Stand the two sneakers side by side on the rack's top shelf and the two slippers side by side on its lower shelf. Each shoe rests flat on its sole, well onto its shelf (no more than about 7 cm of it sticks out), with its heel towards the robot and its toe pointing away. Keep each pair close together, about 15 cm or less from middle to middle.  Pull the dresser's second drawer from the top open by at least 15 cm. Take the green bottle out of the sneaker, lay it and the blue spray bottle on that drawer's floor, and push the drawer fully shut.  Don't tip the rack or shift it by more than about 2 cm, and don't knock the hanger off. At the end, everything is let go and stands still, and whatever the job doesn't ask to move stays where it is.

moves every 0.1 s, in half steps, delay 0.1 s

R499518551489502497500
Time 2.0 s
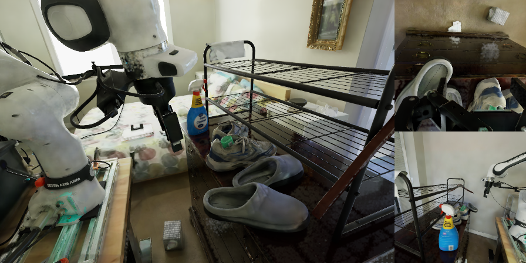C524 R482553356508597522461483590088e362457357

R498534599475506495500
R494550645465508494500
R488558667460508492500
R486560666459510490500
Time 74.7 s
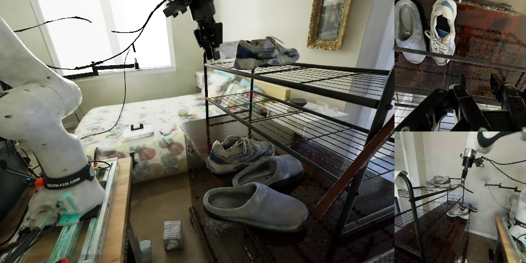C524 R514517423520598507453504588040e388447378

R507674462506490500500
R512672465508488499500
R516672465508488499500
R518672465506490500500
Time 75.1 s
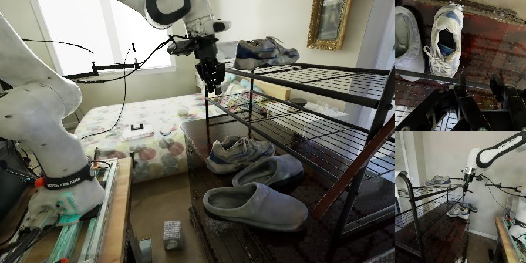C524 R513543415519598508450503587040e391447377

R520672464506490500500
R522674464506490500500
R522622476506492500500
R520572490506494498500
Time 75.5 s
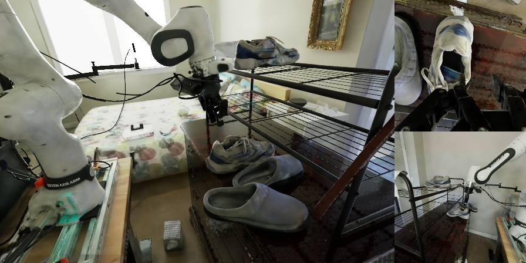C524 R514568408517598509447501585040e402447377

R520526504505496496500
R519500508505496494500
R518490509505498494500
R516492510503498497500
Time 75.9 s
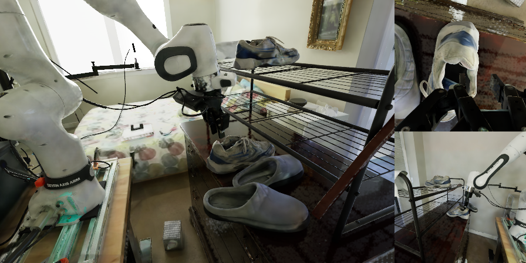C524 R514576407516598510447500585040e409447376

R513494508
R508496506
R506500505
hold
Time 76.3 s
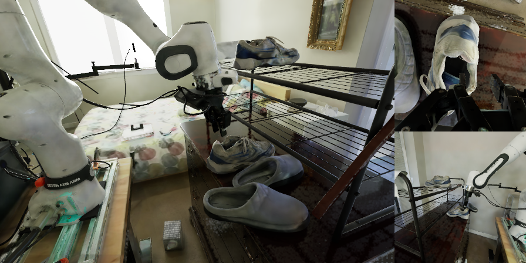C524 R516574408517598511446500584040e409447377

hold
hold
hold
hold
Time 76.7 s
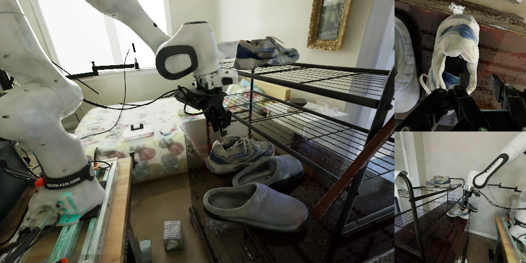C524 R516574408517598511446500584040e409447377

hold
hold
hold
hold
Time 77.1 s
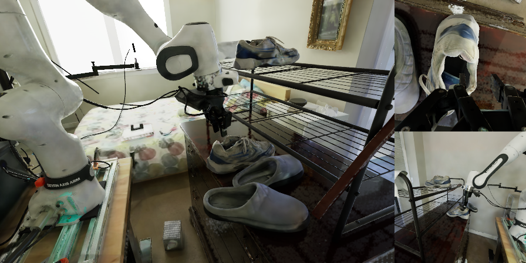C524 R516575408517598511446500584040e410447377

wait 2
R503530501
R508560504
R513586506500502500500
R515604508500504500500
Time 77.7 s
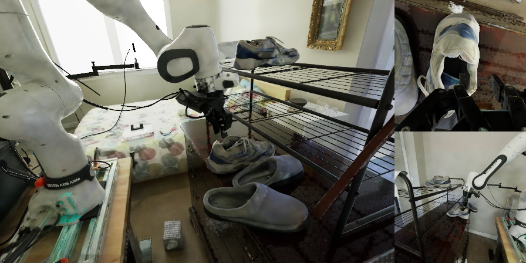C524 R517578408517598512446499584040e413448377

R513592506
R510572505
R509540503
R509516503
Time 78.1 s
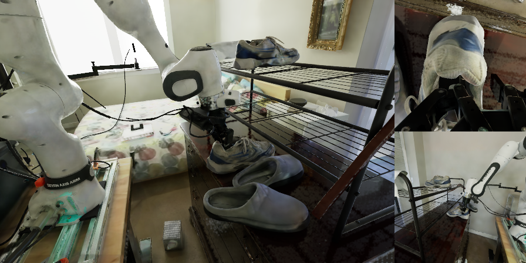C524 R518591409516598512446498584040e425451377

R508502499
R506496498
R503496497
hold
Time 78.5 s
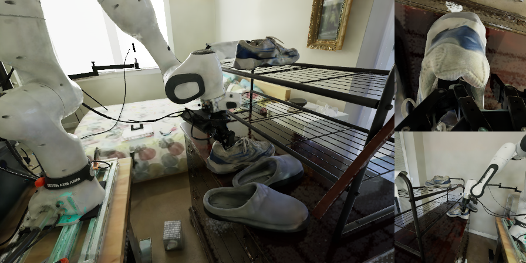C524 R519592410516598513447498585040e427452377

R499500498497502499460
R499500496497502499460
R499500496499502498463
R497500497499500498473
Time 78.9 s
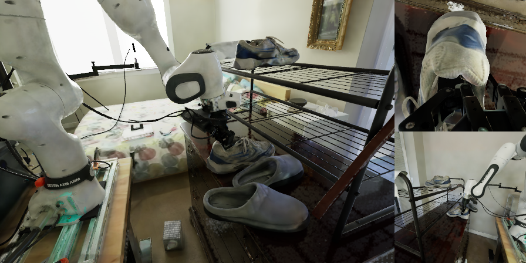C524 R519592410517598511447499585024e427452377

R497500499500500500478
R497500499500500500478
R497500499500500500478
hold
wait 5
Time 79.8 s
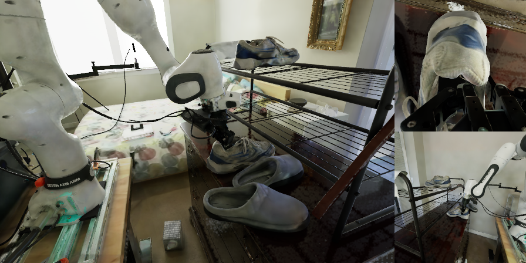C524 R519592410517598511448499585022e427452377

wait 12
R465492496
R433484494500496500490
R398472478
R374460467497496499490
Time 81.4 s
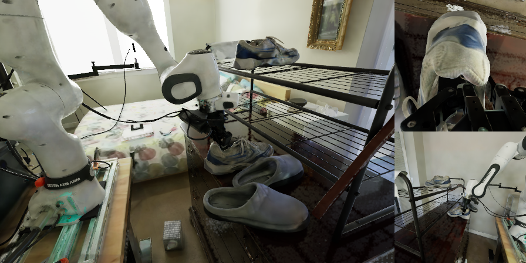C524 R515592408517598512448499586022e423451377

R365446457
R365434453497498497490
R383410455
R401388458500498494490
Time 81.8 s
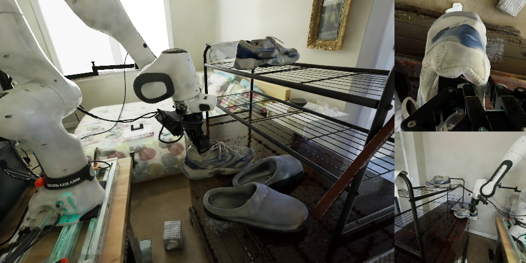C524 R495590401514598511449498586021e404447377

R432350471500498494490
R457320482501498491490
R479300492501498491490
R491290492499498490490
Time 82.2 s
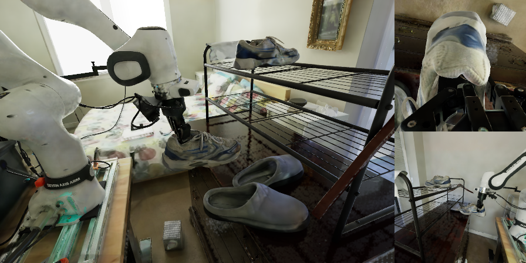C524 R483574396512599512450496586021e375450374

R506288492497500490490
R517290488493502492490
R529292485493504492490
R535294485491504492490
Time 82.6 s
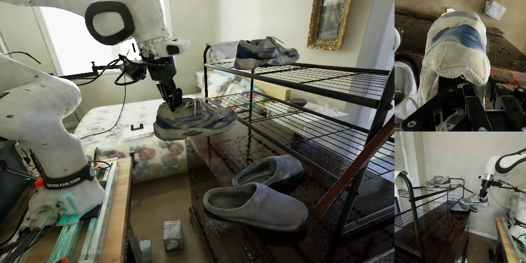C524 R480547398514598515448494585021e354459373

R539296485492504494490
R542298487492506496490
R544298488492506496490
R546298487492506496490
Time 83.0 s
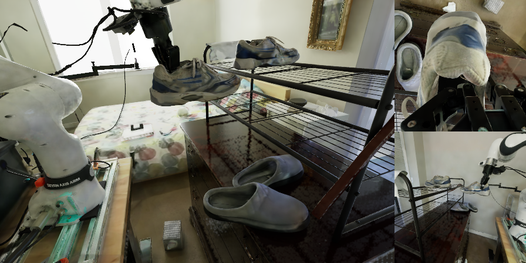C524 R482520398518597516447495585021e351462373

R543350489491506499490
R538404488492506501490
R536450487490508503490
R531474486490508503490
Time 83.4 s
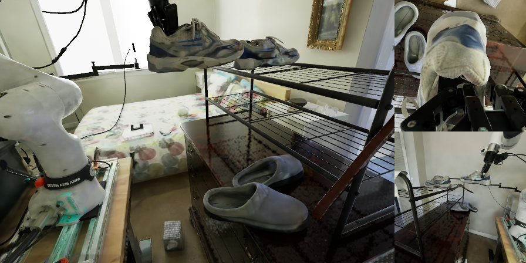C524 R484501398519597517447496585021e354460373

R529478485490506501490
R527476485489506499490
R524472490491506499490
R518474496493504498490
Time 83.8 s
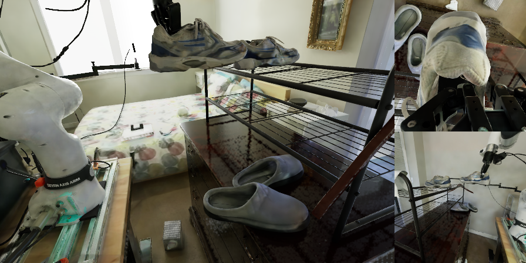C524 R486501396518597515449497586021e356458373

R511480503
R503490503
hold
hold
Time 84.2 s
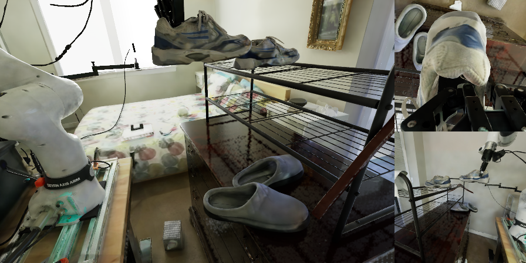C524 R488498396519598512450499587021e359457375

R497502499
R497502499
R497502499
R497502499
R497502499
R497502499
R497502499
R497502499
R497502499
R497502499
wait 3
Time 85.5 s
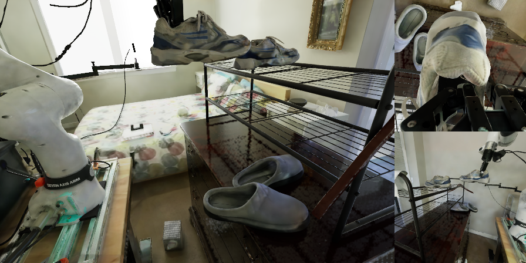C524 R487498396519598512450499587021e358457375

hold
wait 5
R548506518
R595512535
R636518551503498501490
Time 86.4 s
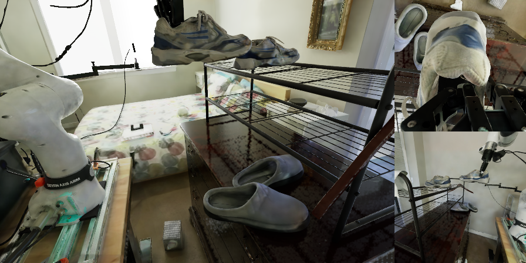C524 R489498396520597512450500587021e360456375

R661520564504498505490
R675520568502500508490
R680516571503500510490
R681514568502500508490
